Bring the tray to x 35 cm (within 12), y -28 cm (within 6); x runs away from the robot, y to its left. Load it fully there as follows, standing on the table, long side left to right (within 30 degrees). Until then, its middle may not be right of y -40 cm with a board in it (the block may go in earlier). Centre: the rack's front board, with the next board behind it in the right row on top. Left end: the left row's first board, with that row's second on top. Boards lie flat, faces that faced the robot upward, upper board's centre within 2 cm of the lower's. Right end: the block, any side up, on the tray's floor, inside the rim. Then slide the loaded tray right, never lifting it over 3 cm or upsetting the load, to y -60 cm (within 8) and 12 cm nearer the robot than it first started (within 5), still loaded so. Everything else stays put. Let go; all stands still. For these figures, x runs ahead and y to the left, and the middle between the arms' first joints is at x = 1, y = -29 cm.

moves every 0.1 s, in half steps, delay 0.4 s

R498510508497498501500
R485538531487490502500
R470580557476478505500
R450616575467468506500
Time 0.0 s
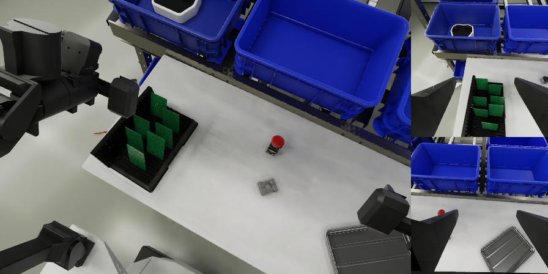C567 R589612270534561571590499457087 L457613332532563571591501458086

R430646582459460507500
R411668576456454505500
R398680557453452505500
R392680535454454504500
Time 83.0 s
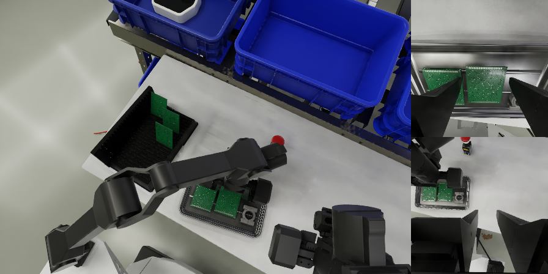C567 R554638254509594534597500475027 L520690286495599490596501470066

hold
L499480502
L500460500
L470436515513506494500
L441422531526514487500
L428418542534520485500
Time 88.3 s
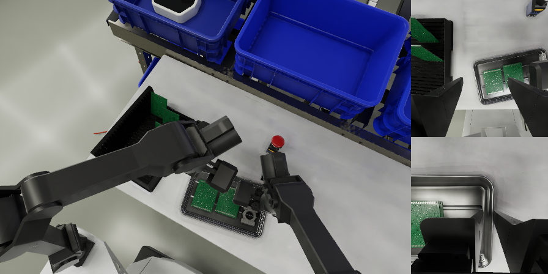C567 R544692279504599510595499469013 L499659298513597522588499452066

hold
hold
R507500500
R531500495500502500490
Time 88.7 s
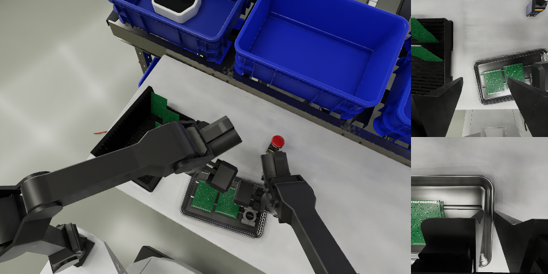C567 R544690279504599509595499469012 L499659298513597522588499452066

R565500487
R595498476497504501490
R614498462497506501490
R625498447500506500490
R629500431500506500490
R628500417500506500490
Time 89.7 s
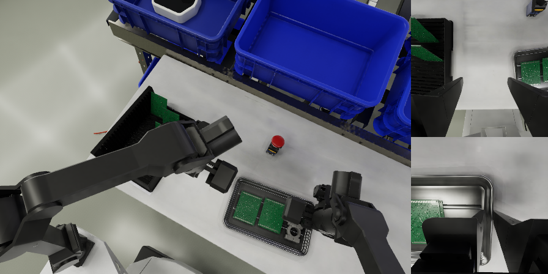C567 R578690265503600508593500463010 L499659298513597522588499452066

R553504408501506498492
R539502423
R524502442501504498492
R513500466
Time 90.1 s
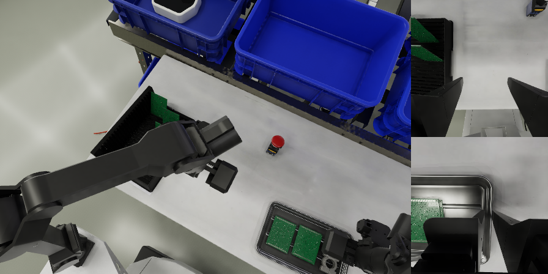C567 R597690244503600508591501458009 L499659298513597522588499452066

R505500487
hold
hold
hold
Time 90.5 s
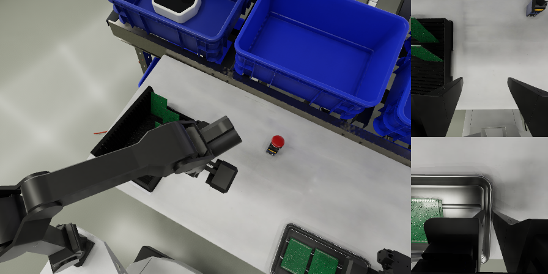C567 R604691231504600509590501456009 L499659298513597522588499452066

hold
R501500503
R501500505502498501492
R501500503502498501518
R500500500502500501518
R500500500500500500517
hold
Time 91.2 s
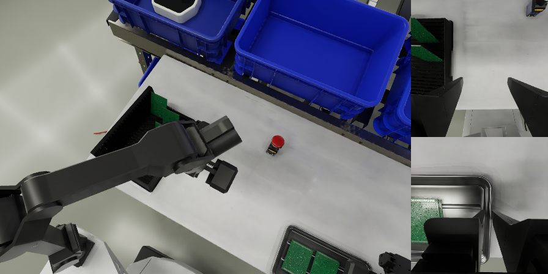C567 R605691229504600509589501455009 L499659298513597522588499452066

hold
hold
hold
hold
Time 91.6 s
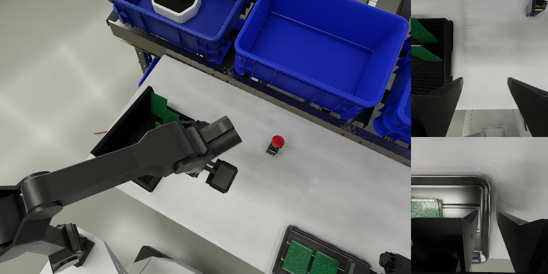C567 R605691230504599510590501456026 L499659298513597522588499452066

R498480499
R498462499
R495428485507500495500
R487406470516500493500
R482394462518500492500
R480394463518500492500
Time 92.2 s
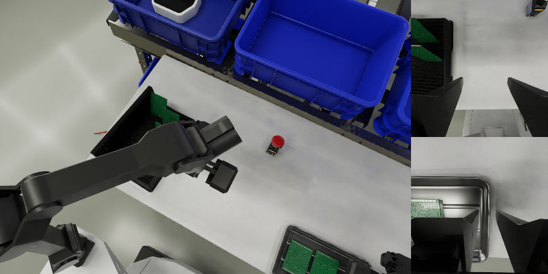C567 R605689230504599510590501456025 L499659298513597522588499452066

R490436478510500494500
R497478494
hold
hold
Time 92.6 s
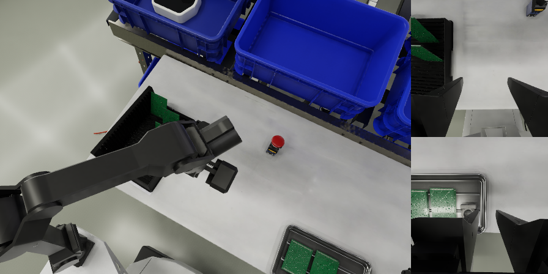C567 R602670224508598519589501455025 L499659298513597522588499452066

hold
hold
hold
hold
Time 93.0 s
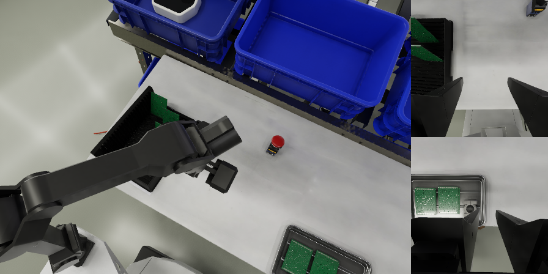C567 R601665222510597522590501456025 L499659298513597522588499452066

hold
hold
hold
hold
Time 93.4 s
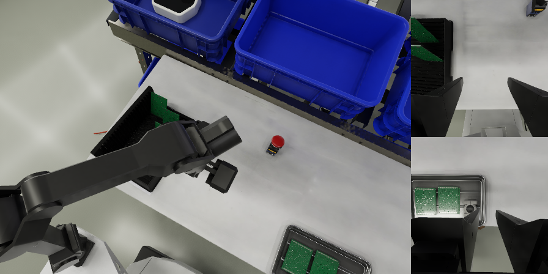C567 R601665222510597522590501456025 L499659298513597522588499452066

hold
hold
hold
hold
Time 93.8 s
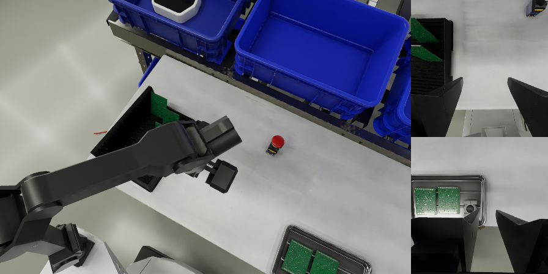C567 R601665222510597522590501456025 L499659298513597522588499452066

done
